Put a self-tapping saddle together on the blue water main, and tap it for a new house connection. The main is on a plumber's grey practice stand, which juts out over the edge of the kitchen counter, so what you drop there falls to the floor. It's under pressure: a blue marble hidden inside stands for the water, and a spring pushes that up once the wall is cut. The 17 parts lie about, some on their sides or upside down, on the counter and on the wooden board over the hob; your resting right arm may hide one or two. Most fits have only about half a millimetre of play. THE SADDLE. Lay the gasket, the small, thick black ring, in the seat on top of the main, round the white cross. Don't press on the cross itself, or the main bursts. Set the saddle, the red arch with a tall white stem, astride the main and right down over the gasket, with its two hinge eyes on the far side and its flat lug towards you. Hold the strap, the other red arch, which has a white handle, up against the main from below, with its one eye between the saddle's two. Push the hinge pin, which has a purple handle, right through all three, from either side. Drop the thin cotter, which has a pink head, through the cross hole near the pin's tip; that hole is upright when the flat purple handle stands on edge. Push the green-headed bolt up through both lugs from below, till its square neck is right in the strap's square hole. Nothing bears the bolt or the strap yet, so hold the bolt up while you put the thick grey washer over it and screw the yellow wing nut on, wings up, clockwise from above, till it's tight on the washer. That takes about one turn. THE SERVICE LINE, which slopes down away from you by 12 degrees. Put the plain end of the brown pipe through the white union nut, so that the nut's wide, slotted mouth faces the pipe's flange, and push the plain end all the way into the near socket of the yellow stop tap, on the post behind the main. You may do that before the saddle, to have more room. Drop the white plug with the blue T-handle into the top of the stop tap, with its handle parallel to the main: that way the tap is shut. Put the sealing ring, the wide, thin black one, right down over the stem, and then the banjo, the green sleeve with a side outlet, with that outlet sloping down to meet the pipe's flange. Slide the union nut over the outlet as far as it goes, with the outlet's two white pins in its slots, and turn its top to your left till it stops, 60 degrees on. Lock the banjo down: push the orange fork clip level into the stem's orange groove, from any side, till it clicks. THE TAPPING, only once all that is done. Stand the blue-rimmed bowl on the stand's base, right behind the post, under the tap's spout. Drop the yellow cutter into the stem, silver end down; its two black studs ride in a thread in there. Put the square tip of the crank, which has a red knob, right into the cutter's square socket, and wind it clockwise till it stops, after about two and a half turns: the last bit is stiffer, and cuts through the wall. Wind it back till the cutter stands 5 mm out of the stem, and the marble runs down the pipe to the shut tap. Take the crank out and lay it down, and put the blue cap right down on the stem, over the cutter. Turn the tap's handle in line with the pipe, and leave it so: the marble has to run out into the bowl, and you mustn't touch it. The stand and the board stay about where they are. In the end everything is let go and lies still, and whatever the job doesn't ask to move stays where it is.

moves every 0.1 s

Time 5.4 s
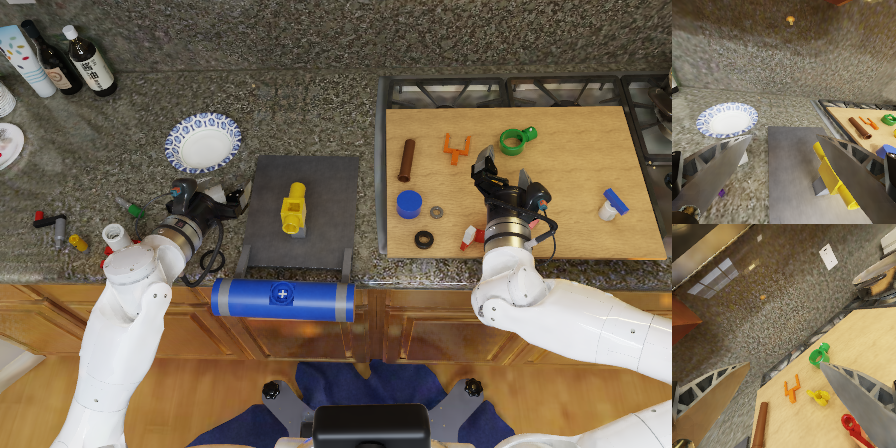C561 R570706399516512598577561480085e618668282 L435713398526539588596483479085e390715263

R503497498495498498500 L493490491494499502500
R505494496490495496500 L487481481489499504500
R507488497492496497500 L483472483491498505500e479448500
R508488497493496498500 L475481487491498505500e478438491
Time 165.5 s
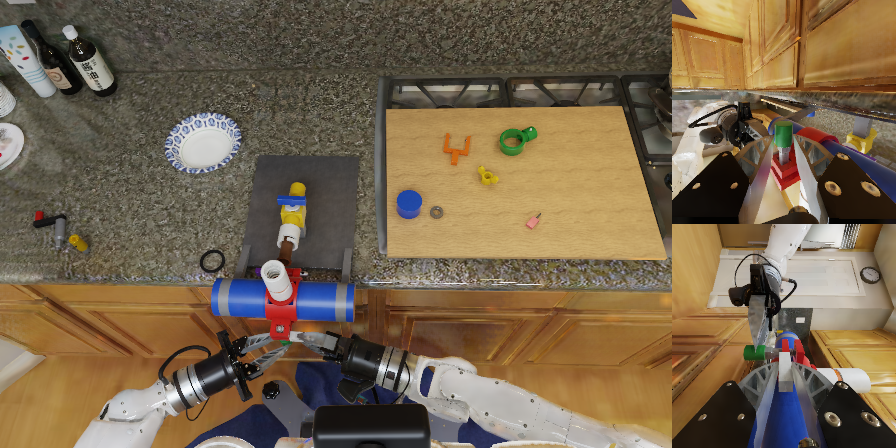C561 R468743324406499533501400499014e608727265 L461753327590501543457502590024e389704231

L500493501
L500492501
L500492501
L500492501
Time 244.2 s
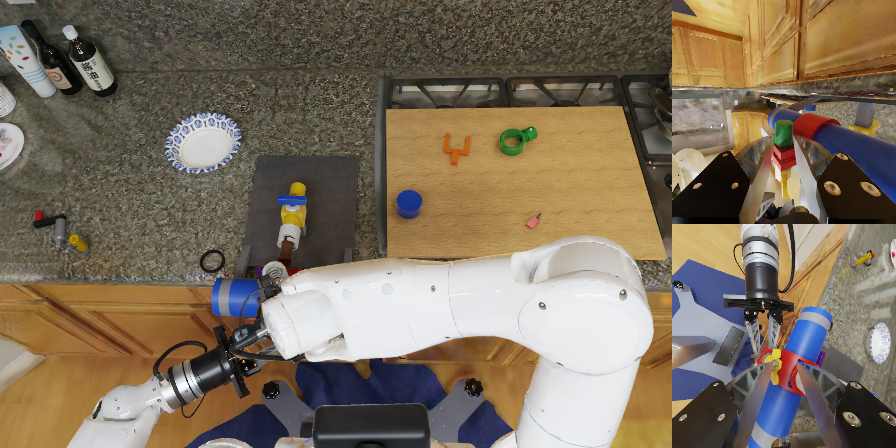C561 R458721325466590528453458578029e556623296 L461746327590500543457501590024e389701228

R507503501520447480500
R508503503520449481500
R506502503517455484500
R504502502516457485500
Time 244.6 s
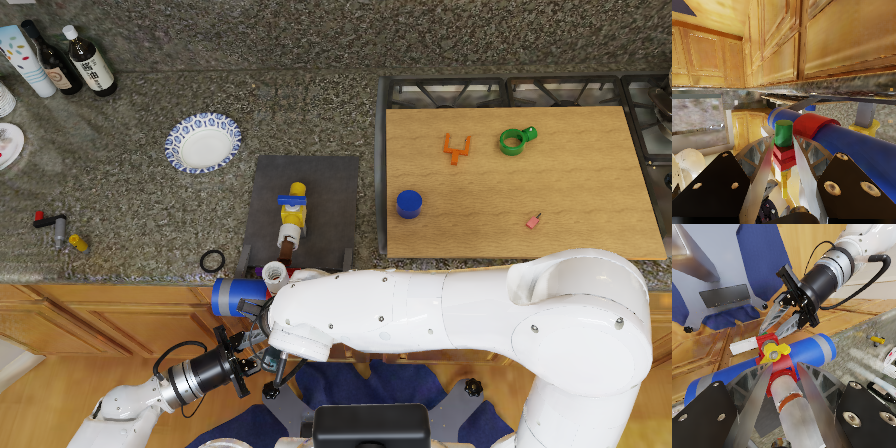C561 R459722325467590528408463512029e553619290 L461746327590500543457501590024e389701228

R503501502516456485500
R503501502516456485500
R501500503516456486500
R500500502516456486500
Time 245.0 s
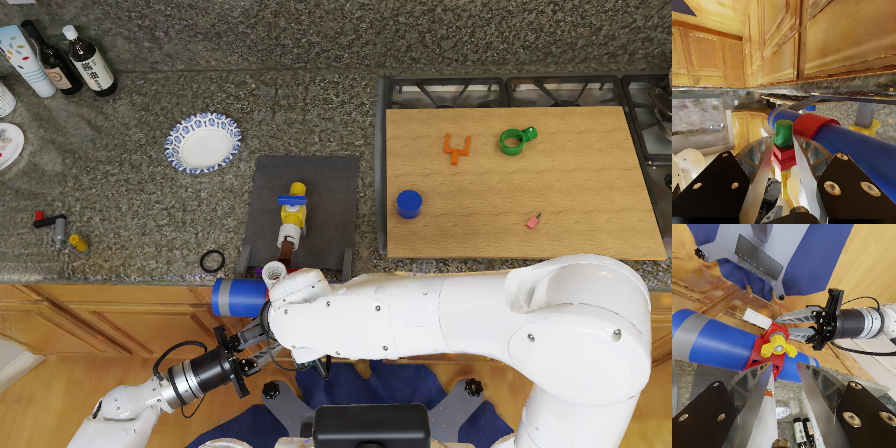C561 R460722326468590528418489444029e552618289 L461746327590500543457501590024e389701228

R501500501516456486500
R500501500515456486500
R499501499515456486500
R499500499515455487500
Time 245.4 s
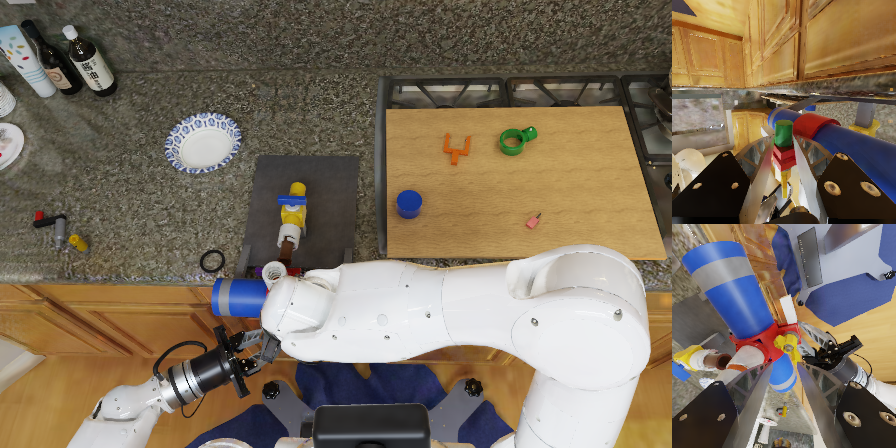C561 R460722326469590530471521407029e554621293 L461746327590500543457501590024e389701228

R499505498507474493500
R500510497501493498500
R500512497
R501508498
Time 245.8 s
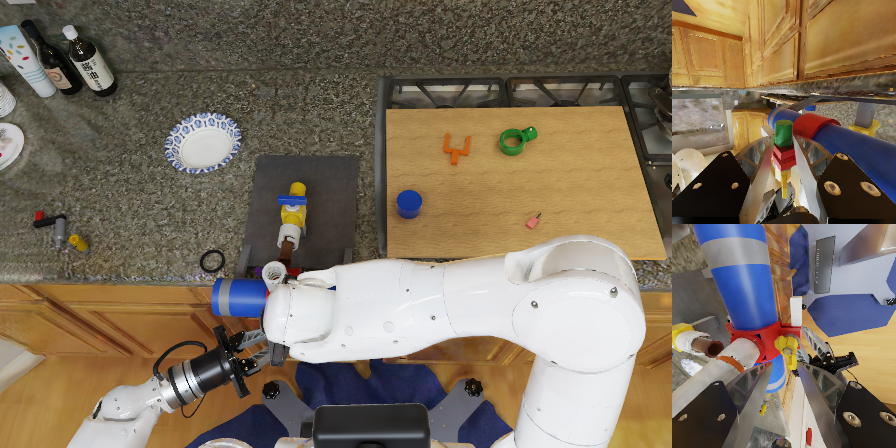C561 R460725326468590529485525404029e555623297 L461746327590500543457501590024e389701228

R502507499e496496495
R501508500e495496495
R502510500
R502510499
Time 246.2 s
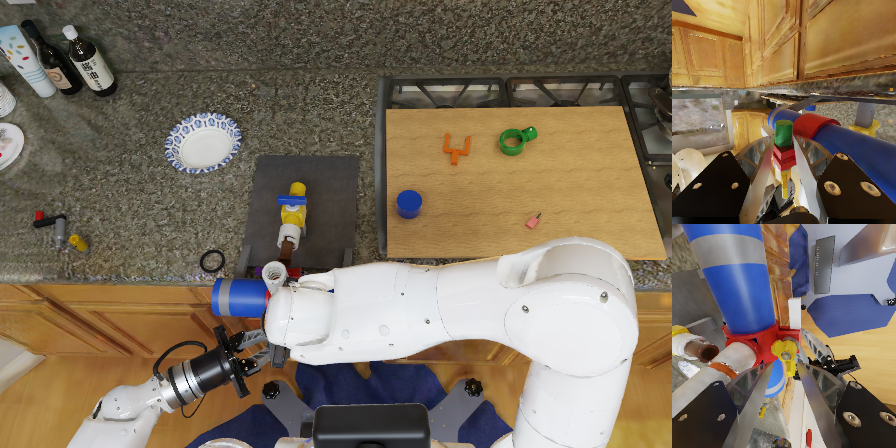C561 R460727326468590529485525404029e553622296 L461746327590500543457501590024e389701228

R502508499
R502505500494514504500
R501503500490528509500
R502501502489533510500
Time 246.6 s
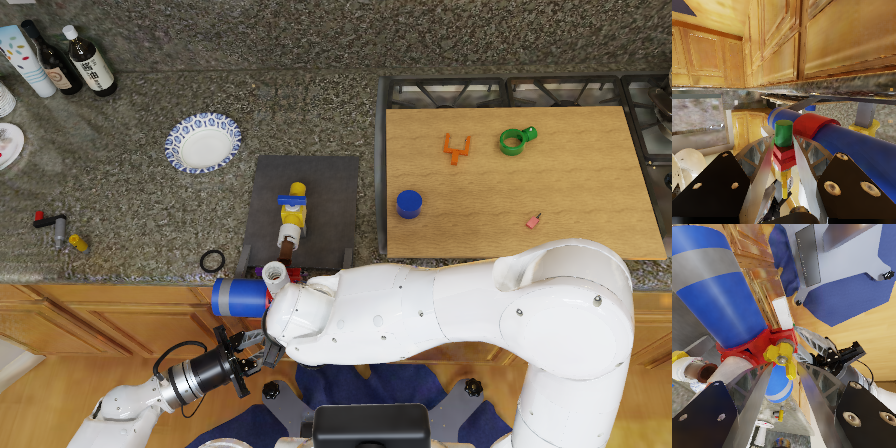C561 R459728326467590528458513410029e552622295 L461746327590500543457501590024e389701228

R503501501489533510500
R503501501488533510500
R504503499488533509500
R504504498493519504500
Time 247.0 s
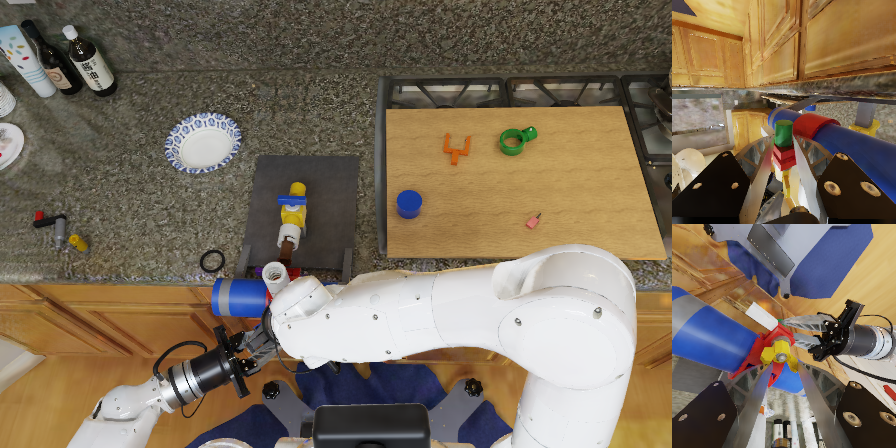C561 R459727327467590529423492437029e551620293 L461746327590500543457501590023e389701228

R504505498498504500500
R503505497
R503505497
R503504497
R503504497
R503505497
R503505497
R503504497
R503504497
R504504497
R503504497
R503504497
R503504497494514503500
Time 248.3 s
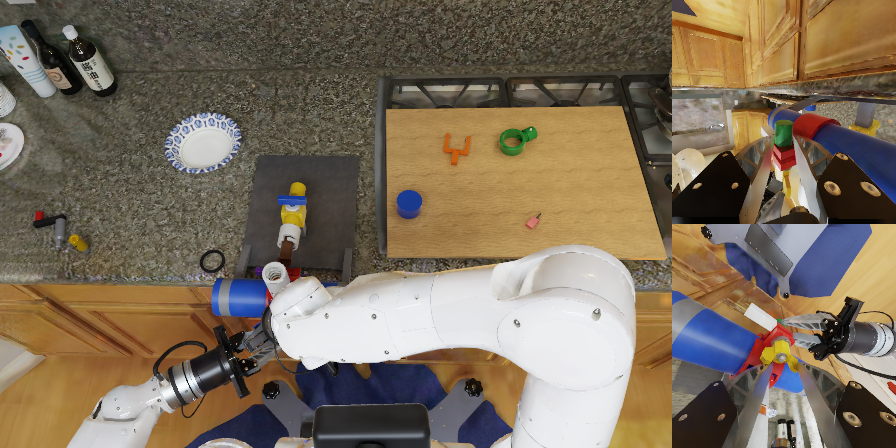C561 R459727327467590530419489442029e551620292 L461746327590500543457501590023e389701228

R503504497489527508500
R503505497492517505500
R504505496497504500500
R504505496
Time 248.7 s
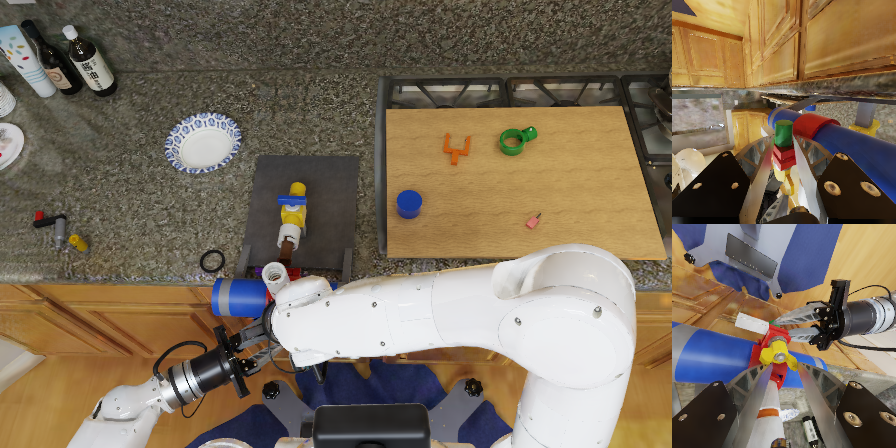C561 R459727327467589530411480460029e551620293 L461746327590500543457501590023e389701228

R504505496
R504505496
R504505496
R504505496
R504505496
R504505497
R504505497
R504505497
R504505497
R504505497
R505501496501494497500
R506497495503488495500
R506492494503488495500
R503488495503489497500
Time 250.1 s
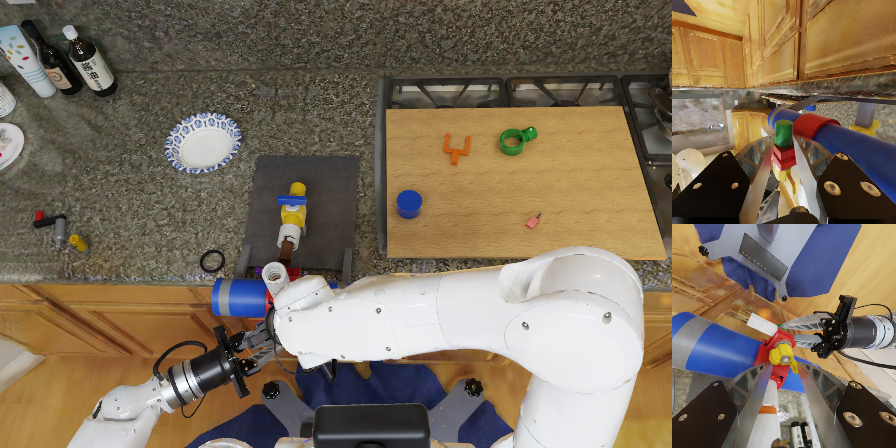C561 R462726325469591528416488447029e553620291 L461746327590500543457501590023e389701228

R502482496502493499500
R502478496501497500500
R501484499
R498492501
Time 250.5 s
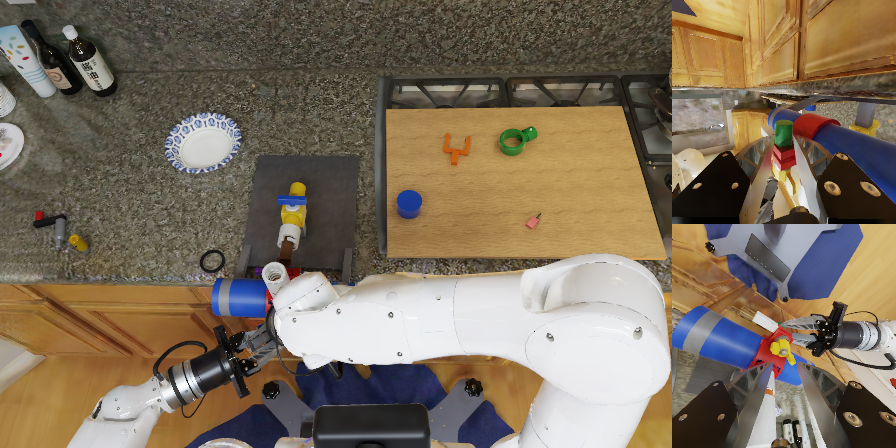C561 R463721323469591528419490443029e556618289 L461746327590500543457501590023e389701228

R499498501
R499498501
R499498501
R499498501
R499498501
R499498501
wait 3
L500500500500500500514
L500500500500500500514
L500500500500500500512
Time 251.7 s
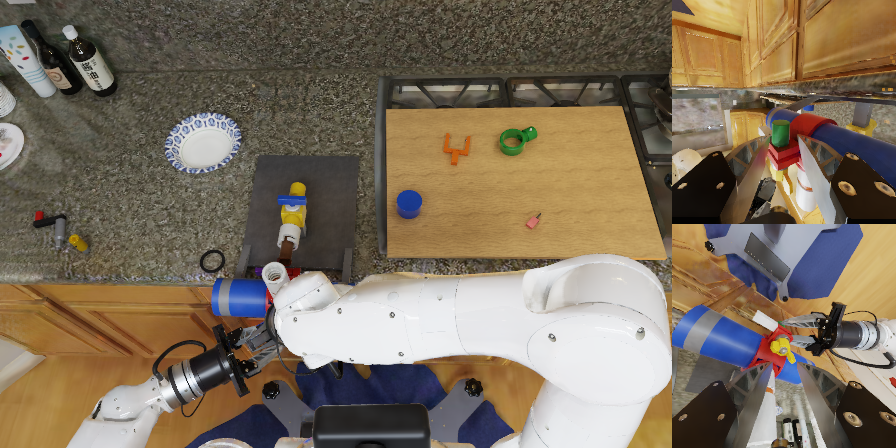C561 R463720324468591528419490443029e556618289 L461746328590500544456502590036e389701228

L502500497
L502500498
L501500498
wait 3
L496500496
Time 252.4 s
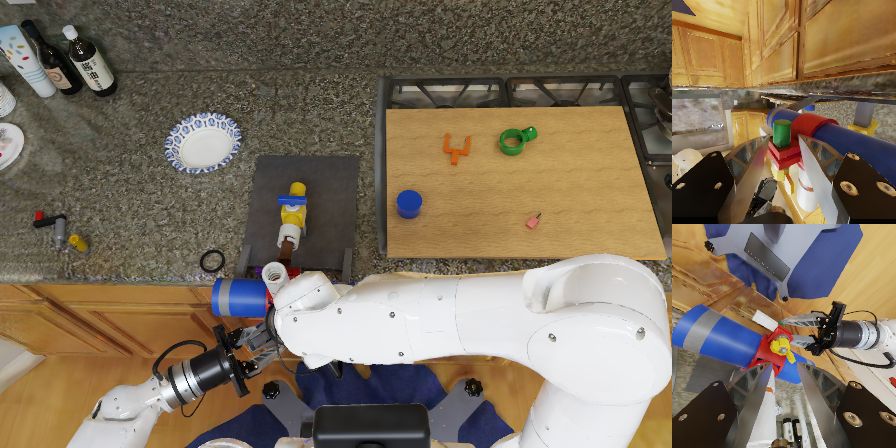C561 R463720324468591528419489443029e556618289 L461746327590500544456501590037e389701228

L491500494
L487500495
L487500496
L489500496
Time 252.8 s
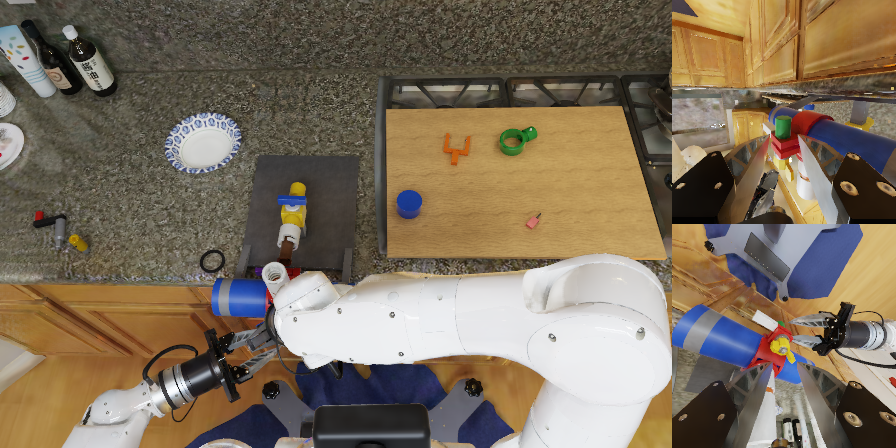C561 R463720324468591528419489443029e556618289 L457746325590500543457502590037e389701226

L491501496
L492501497
L493500497
L493500497
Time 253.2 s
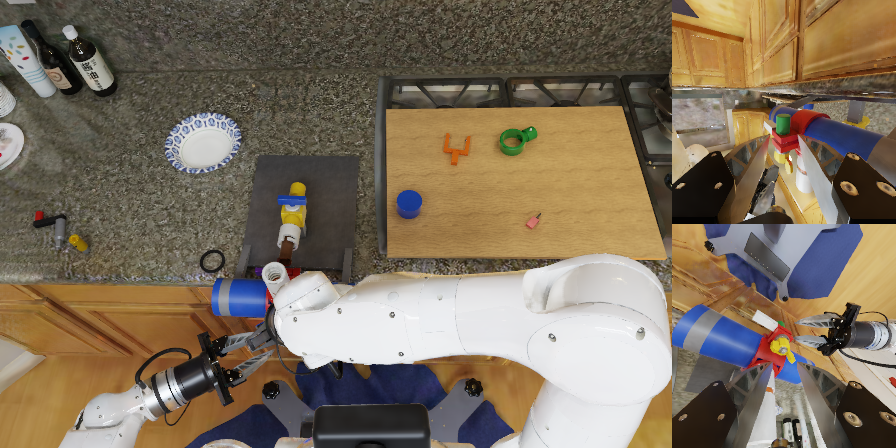C561 R463720324468591528419489443029e556618289 L454746323590500543457502590037e390700226

L493500497e497494502
L496500499e497494503
hold
hold
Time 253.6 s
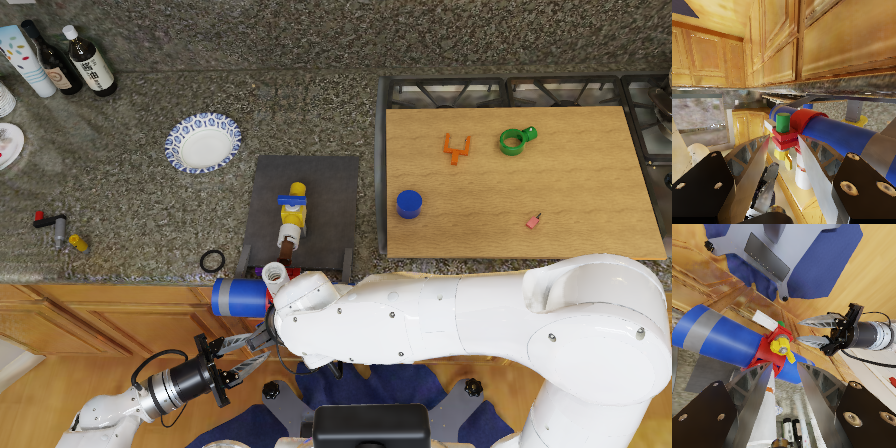C561 R463720324468591528419489443029e556618289 L452746323590500544456501590037e389699225

hold
L495482498500500500536
L490464495500500500536
L488454495501500500522
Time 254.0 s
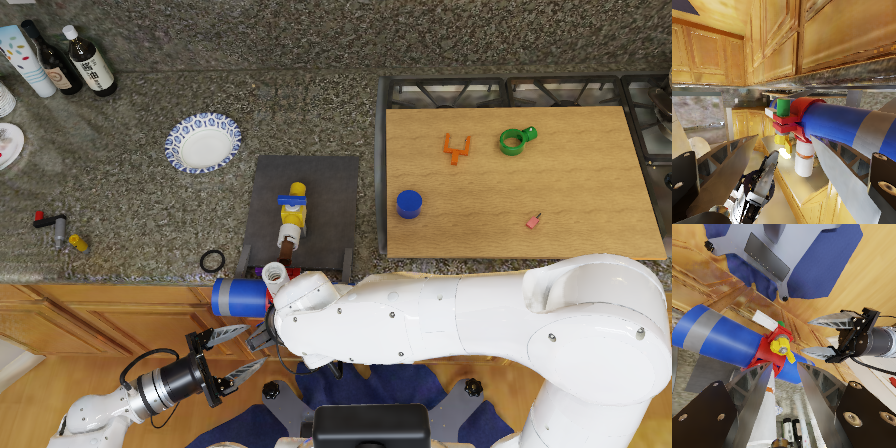C561 R463720324468591528419489443029e556618289 L450737321590500544456503590070e391696221

L488453495e505479484
L488453495e504476486
L489455493
L494473496
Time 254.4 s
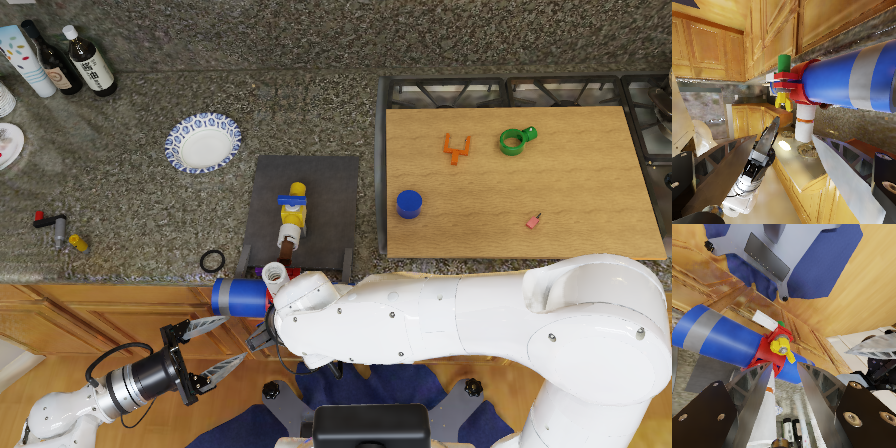C561 R463720324468591528419489443029e556618289 L445720319590500544456502590072e393690215

L499491499
hold
hold
L500500499e500499500
L498502499499500502500e499497500
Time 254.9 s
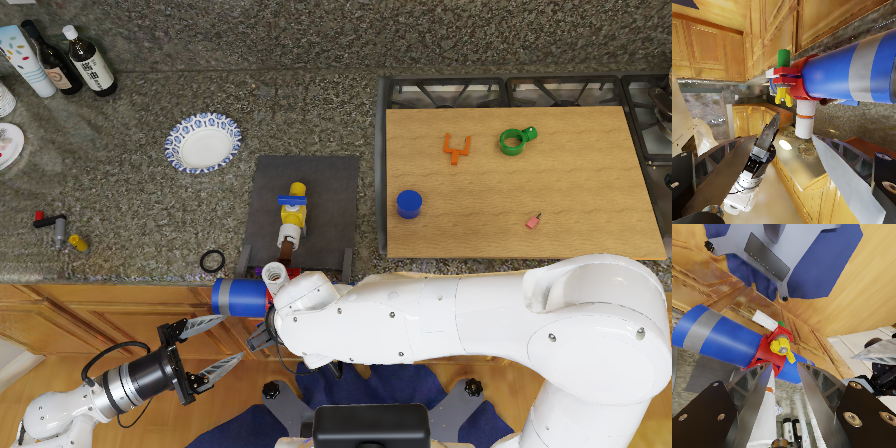C561 R463720324468591528419489443029e556618289 L445719319590501544456502590072e393689214

L494504500498500504500e499494500
L491507500497500505500e499491501
L487509500496499507500e499489501
L484511499495499509500e499486500
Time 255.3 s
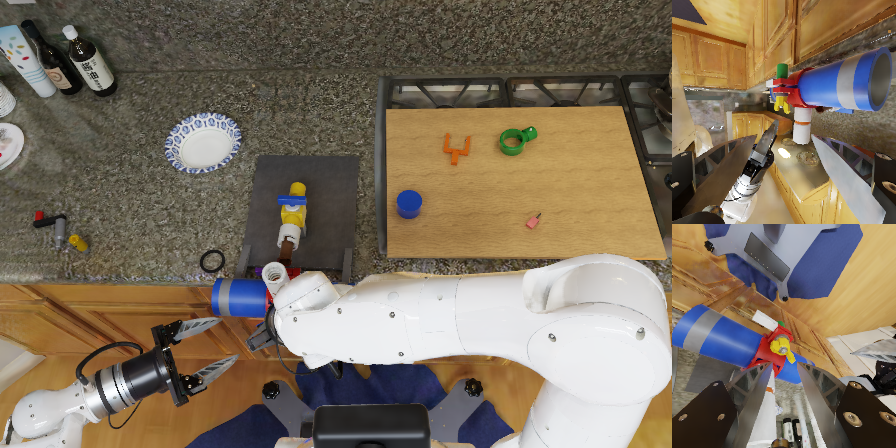C561 R463720324468591528419489443029e556618289 L441722319589510544456503590072e393685215

L481511500494499510500e499483501
L479512500493499511500e498481503
L476512500493499513500e498478504
L474512500493499514500e498477505
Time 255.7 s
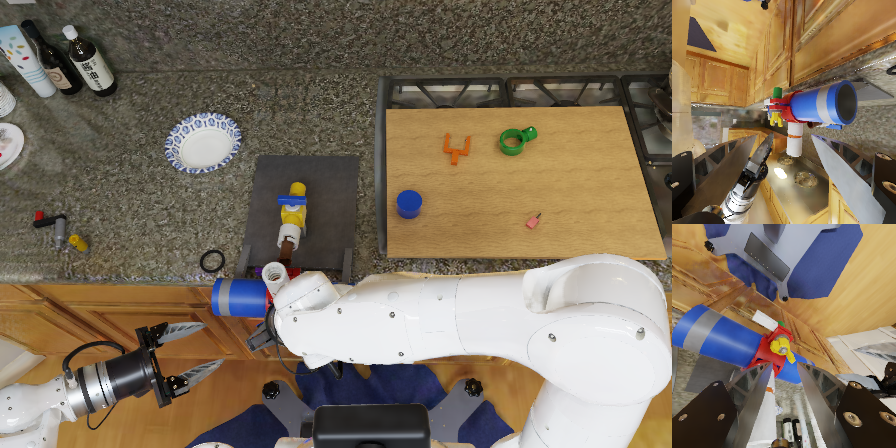C561 R463720324468591528419489443029e556618289 L432727318586529543454505589072e392677216

L472511501492499515500e498476507
L471509502492499515500e498475510
L470507503492500516500e498474513
L470507504492501517500e498474515
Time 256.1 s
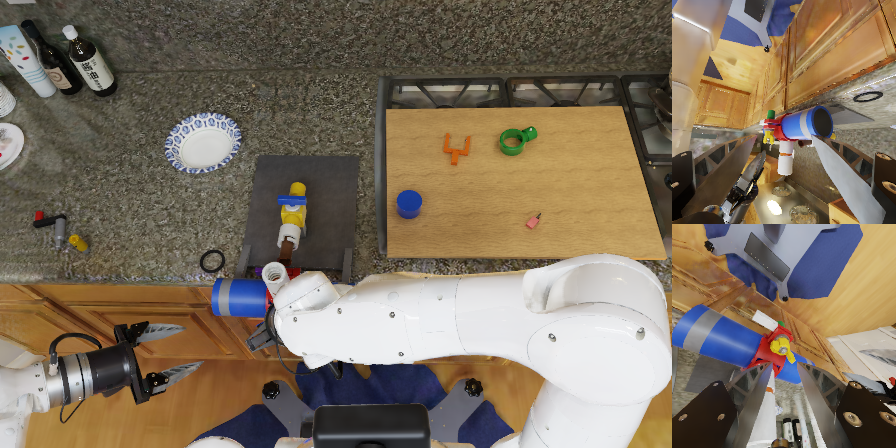C561 R463720324468591528419489443029e556618289 L421732318576552538453506588072e392667220

L470505506492501517500e498474517
L471503508492501516500e498475519
L472501511493501516500e499476522
L474499513493502517500e499477524
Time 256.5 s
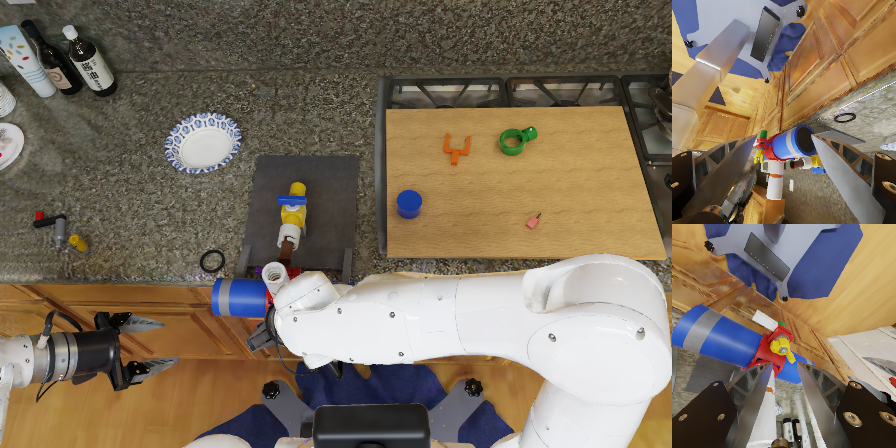C561 R463720324468591528419489443029e556618289 L409734321562573529453506588072e391657229

L477498516493502517500e499479526
L481497520494503515500e499482528
L484497522495503514500e499485531
L487497524496503514500e499487531
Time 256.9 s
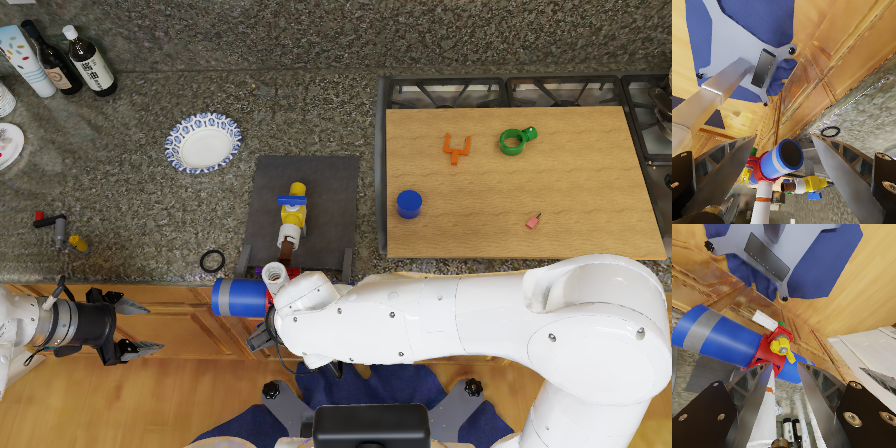C561 R463720324468591528419489443029e556618289 L401734328546587519455504589072e390650240

L491497527496504513500e500490532
L496498529497504511500e499493534
L500499530498504510500e500496533
L503500531498503509500e500499532
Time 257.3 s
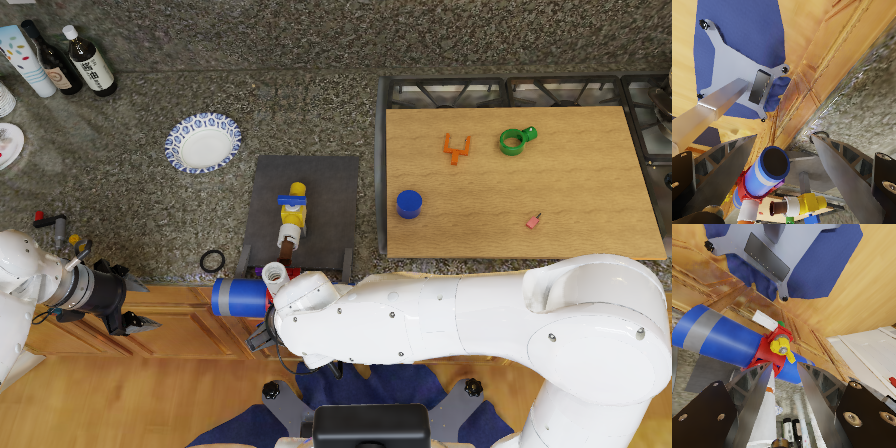C561 R463720324468591528419489443029e556618289 L399734338532594512459502591072e390647253

L506501531499503507500e500502532
L509502531499502506500e500504530
L510504530500502505500e500506529
L513504529500502504500e500508527
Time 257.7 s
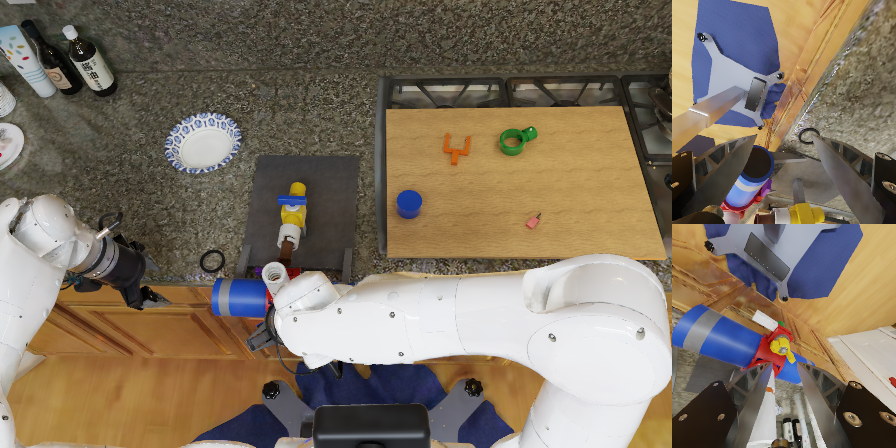C561 R463720324468591528419489443029e556618289 L402736350524597509462501592072e390649265

L513505527e500510525
L514506526501500501500e500512522
L513507524e500513520
L513507522501499500500e500513519
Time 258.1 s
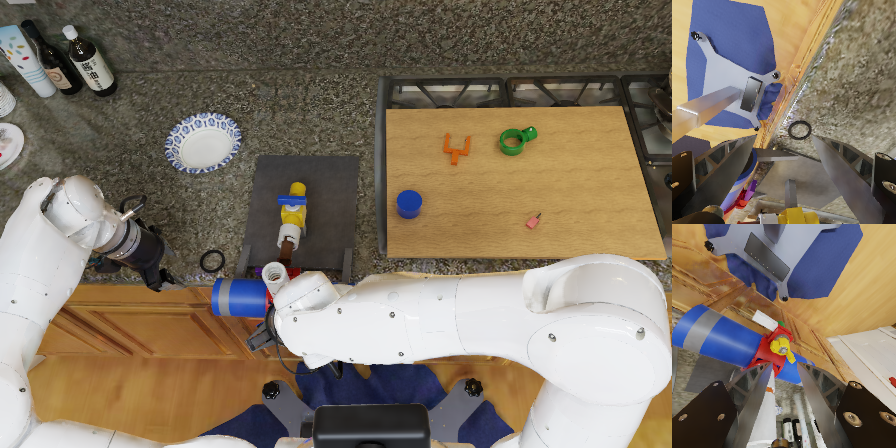C561 R463720324468591528419489443029e556618289 L407739360521597509461500592072e390654274

L512506521e500513517
L511506519501498500500e500514515
L510506516501497499500e499513512
L509506514501497498500e500512510
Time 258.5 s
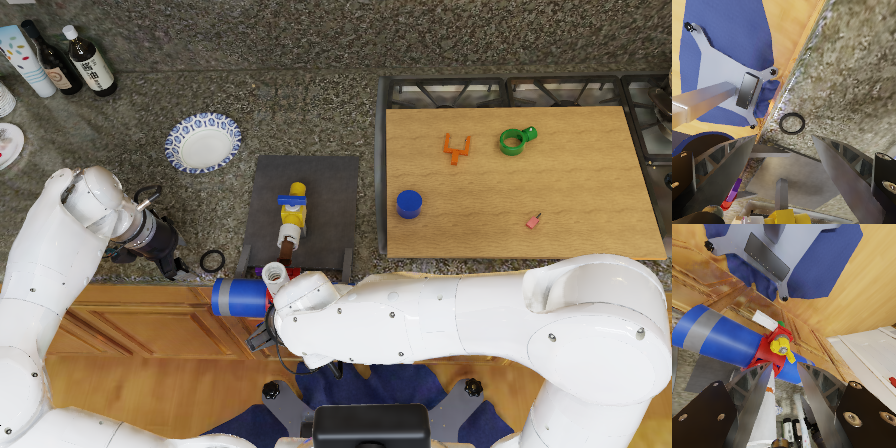C561 R463720324468591528419489443029e556618289 L412743366522597510459500591072e390659279

L506506512501497499500e500512509
L505505511500497499500e500511508
L505504509e500510507
L503503508500498499500e500508505
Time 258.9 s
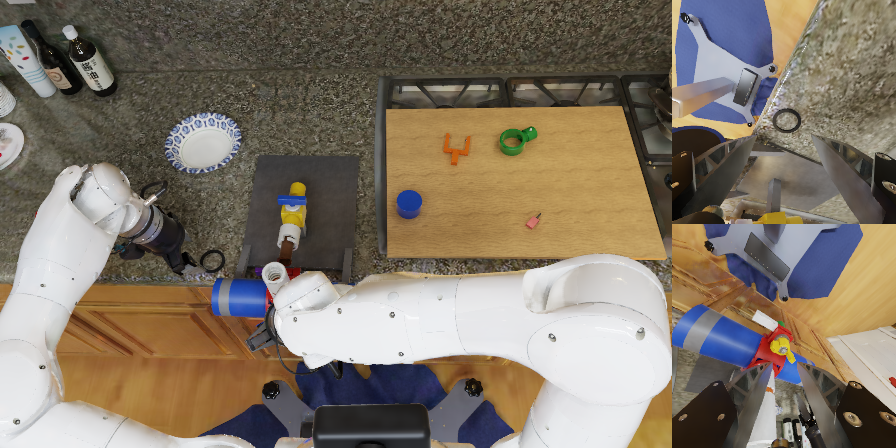C561 R463720324468591528419489443029e556618289 L413745370522597511456500590072e390663282

L503502506e500506503
L501502504501498499500e499504501
L501501502e499502500
Le500501500
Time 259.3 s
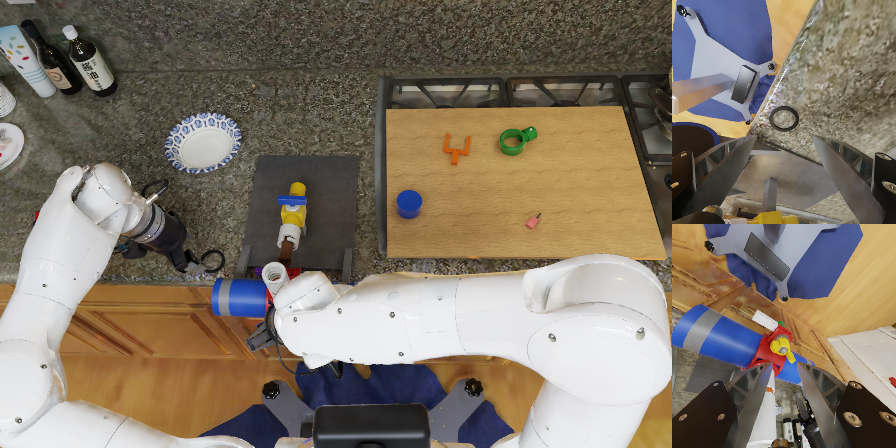C561 R463720324468591528419489443029e557618288 L414746371523597512454500589072e389665283

hold
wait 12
R514502506501505500500
R527503512501509500500
R536505515500511498500
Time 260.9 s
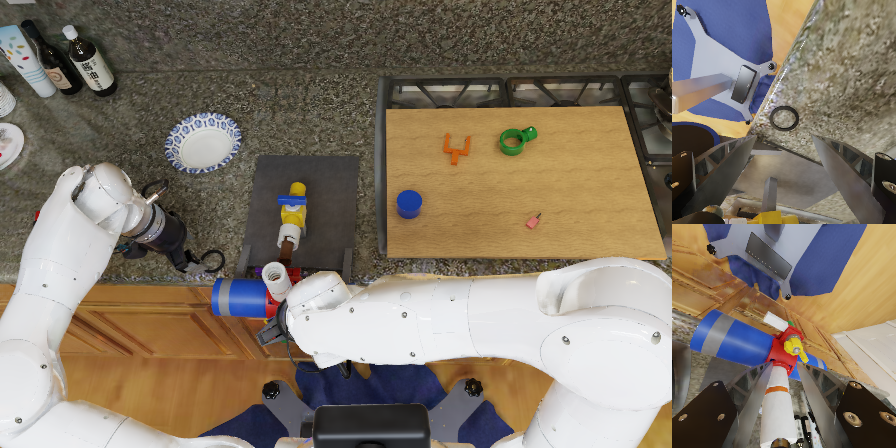C561 R469721327471590531414490449029e560618287 L414746372523597512454500589072e389665283

R536504515500511498500
R536504515501511499500
R536505515501511499500
R536505514500511499500
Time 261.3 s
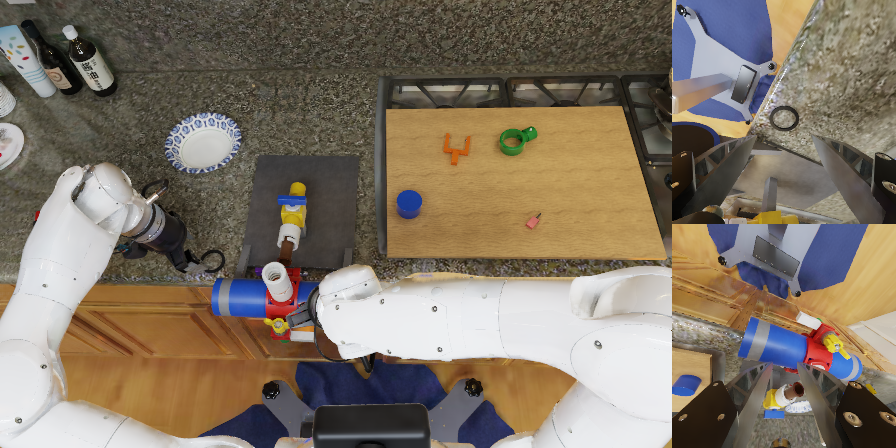C561 R483722333477590537408491463029e567618285 L414746372523597512454500589072e389665283

R535505514500511499500
R535504515500511498500
R536505515500511498500
R536504515501511499500
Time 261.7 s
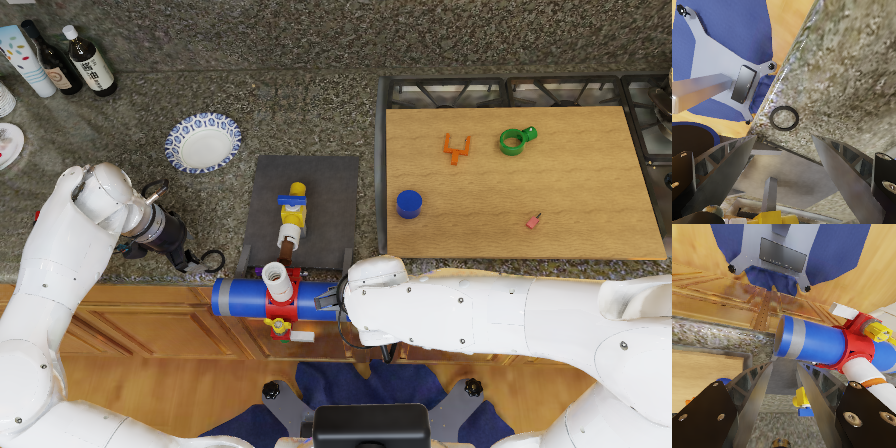C561 R496723340484590540403493477029e572618283 L414746372523597512454500589072e389665283

R536505514501511499500
R535505514501511499500
R536505514500511498500
R536504514500511498500
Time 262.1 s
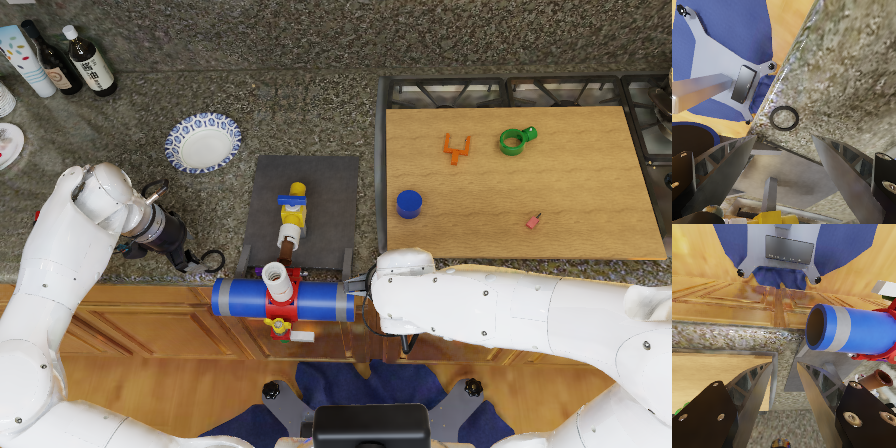C561 R510725346492590543400495492029e577619282 L414746372523597512454500589072e389665283

R535504515501511499500
R535504514501511499500
R536505513500511499500
R535504514500511499500
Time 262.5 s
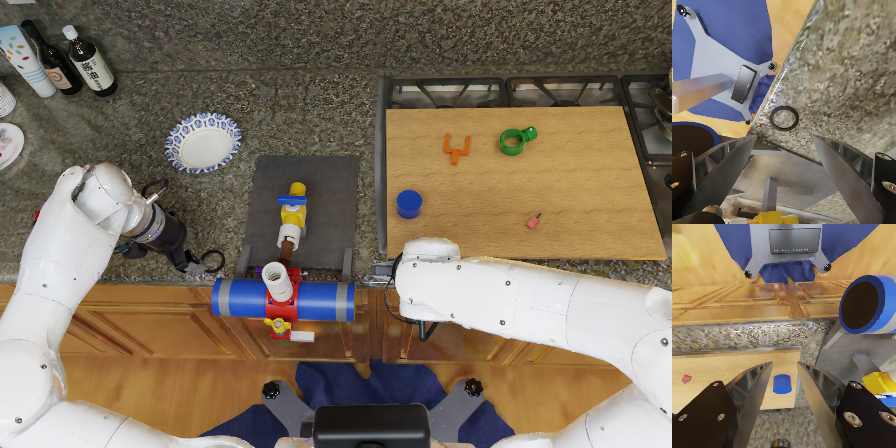C561 R523726352500590545400496507029e581621281 L414746372523597512454500589072e389665283

R536504515500511499500
R535504515501511499500
R535504515501512499500
R535504514500511498500
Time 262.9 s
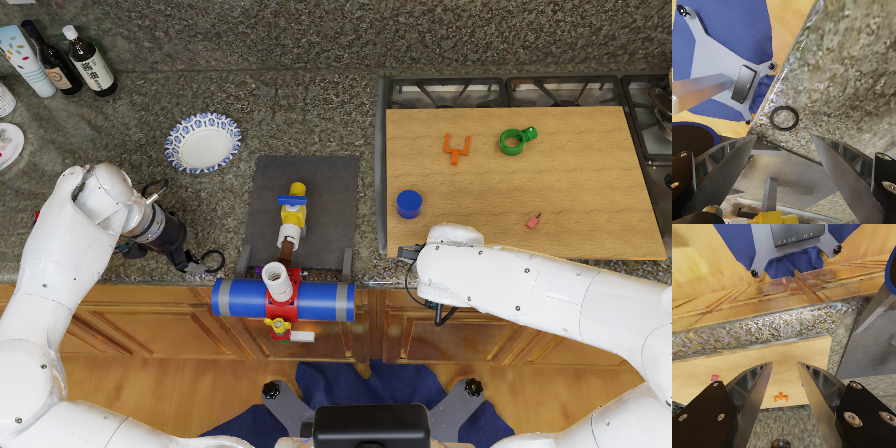C561 R537728358508589545403497523029e584622281 L414746372523597512454500589072e389665283

R536504514500511498500
R536505514500511499500
R536505514500511499500
R536505514500512499500
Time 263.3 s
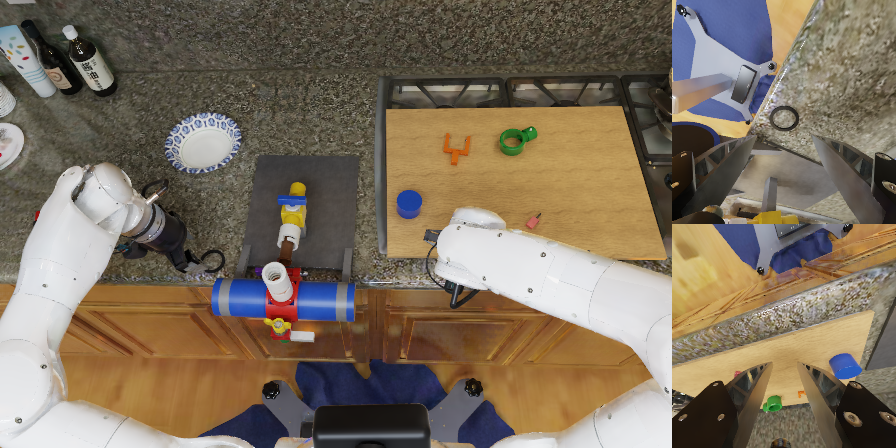C561 R551729364516588544407499537029e586624282 L414746372523597512454500589072e389665283

R535505514501512499500
R535505514501511499500
R535505513500511499500
R536504514500511499500
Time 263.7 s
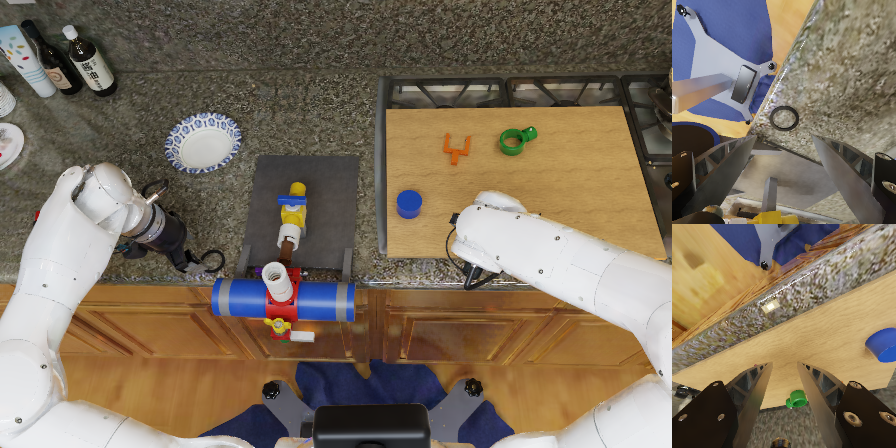C561 R564730371524588542414499551029e587625284 L414746372523597512454500589072e389665283

R536505514500511499500
R533505512500511499500
R522503507500507499500
R517503506500505499500
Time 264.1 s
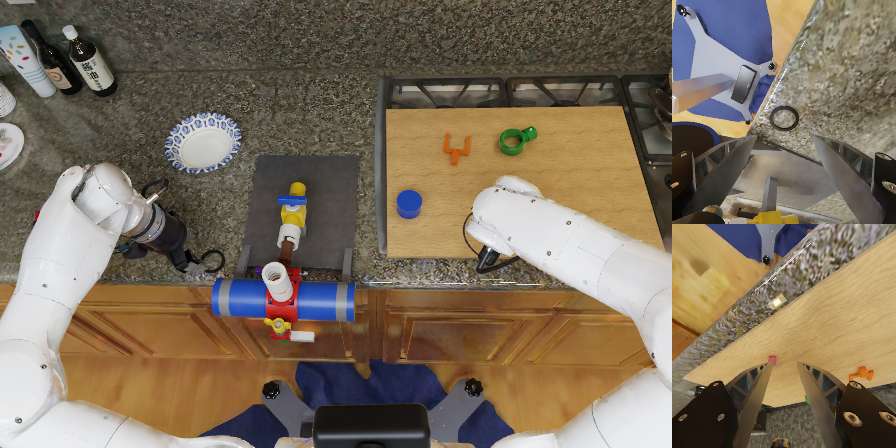C561 R575732375529587539421499561029e588627287 L414746372523597512454500589072e389665283

R518503506500505499500
R518503506500506499500
R514502504500505499500
R511502503500504499500
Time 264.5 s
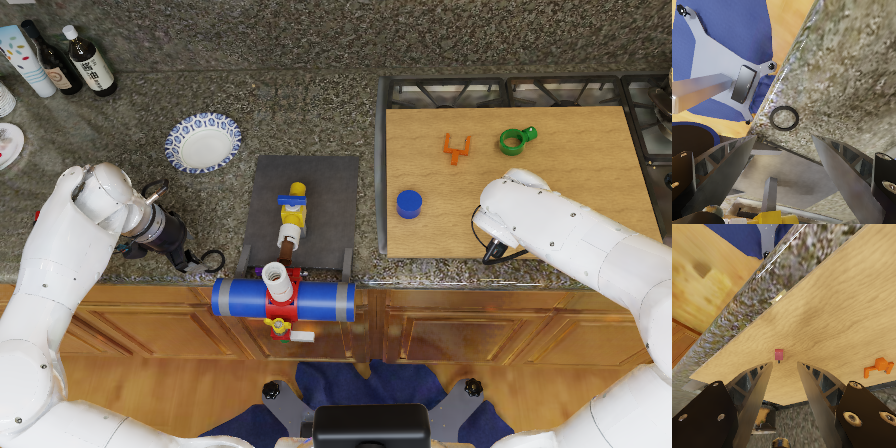C561 R581732378533587538425500566029e588628288 L414746372523597512454500589072e389665283

R510502502
R509502502499502500500
R508502502499503500500
R508502502500503500500
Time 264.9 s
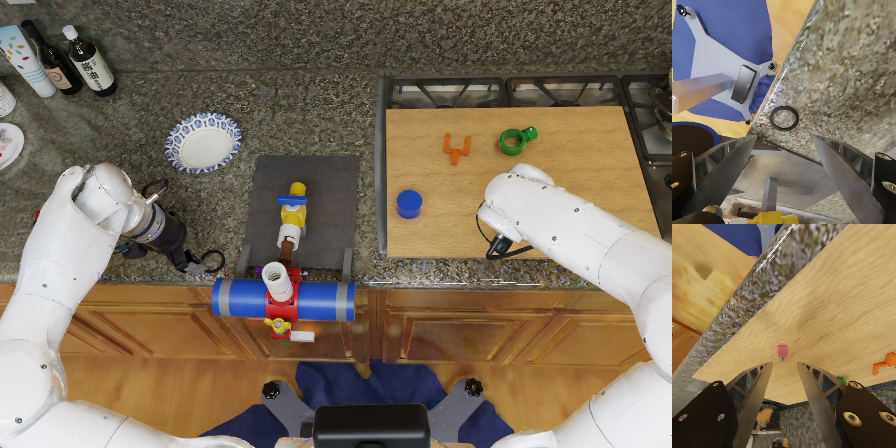C561 R584732379534587537427500568029e588629289 L414746372523597512454500589072e389665283

R508502502
R505502501
R502502500
hold
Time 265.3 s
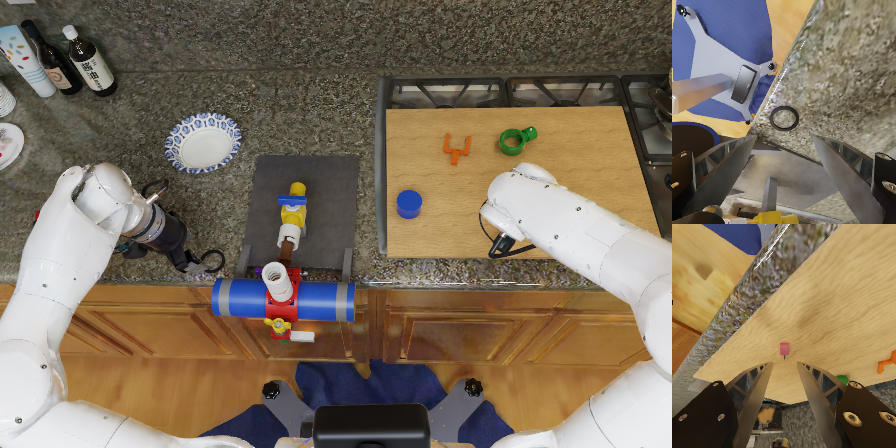C561 R585733380534586537428500569029e588630290 L414746372523597512454500589072e389665283

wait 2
R503510502
R505517504
R505516502
R504513502
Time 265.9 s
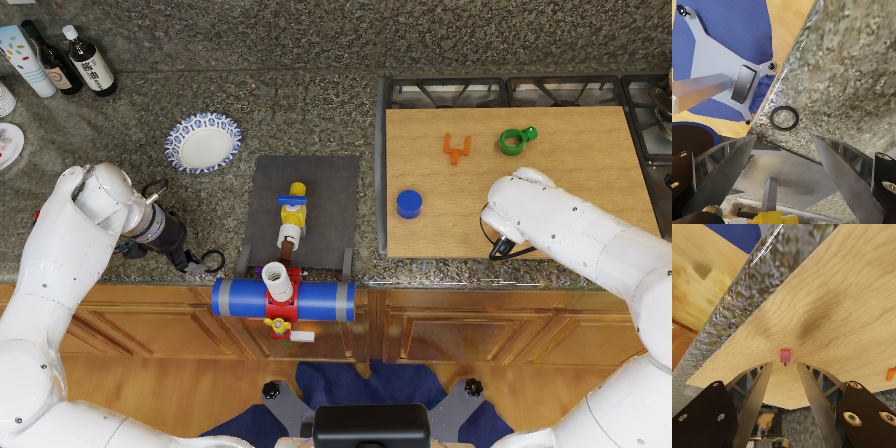C561 R586738381534587536428500569029e588631292 L414746372523597512454500589072e389665283

R504511503
R504511502
R503509502
R502506501
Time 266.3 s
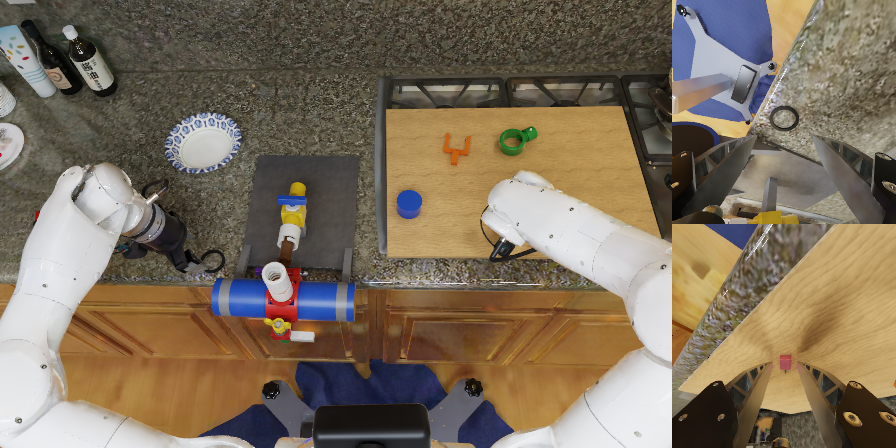C561 R587742382534587536428500569029e588633295 L414746372523597512454500589072e389665283

R502505502
R503505503
R503506503499501499500
R503506502
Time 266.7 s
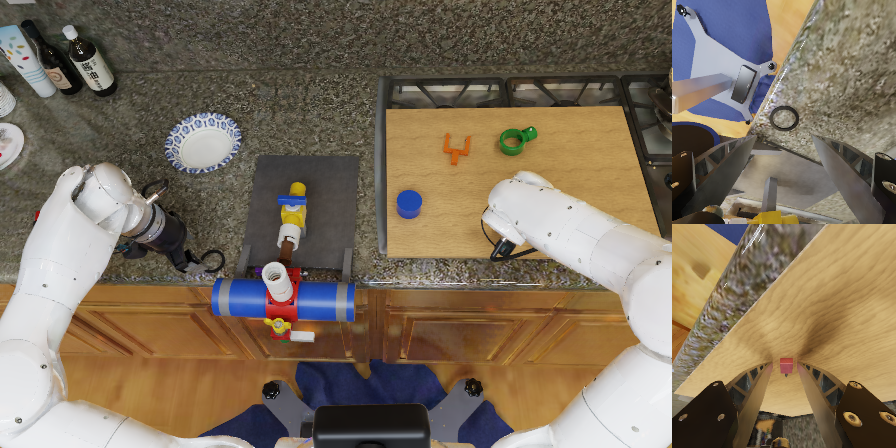C561 R589744383535587536428501570029e588634296 L414746372523597512454500589072e389665283

R501503501
hold
hold
hold
hold
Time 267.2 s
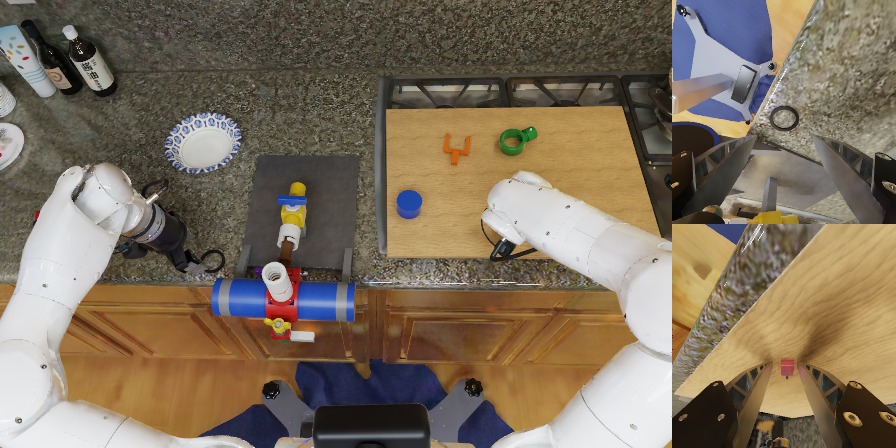C561 R589745383535587535428501570029e588635297 L414746372523597512454500589072e389665283

R499499501501500500470
R499499501501500500470
R499500499500500500483
R499500499500500500485
